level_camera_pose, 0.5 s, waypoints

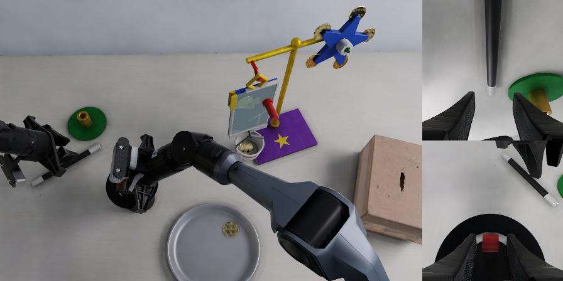R -194 761 306, -70 71 0, 1 0 100, 32. L -345 802 402, 40 87 30, -58 -1 81, 40. Camera 862, -1 88 47, 100 1 0
R452690326430571500501500600032 L414700351540587530442499581040

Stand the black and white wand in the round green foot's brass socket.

R452690327429571500500500600032 L419711354540587529442499582039
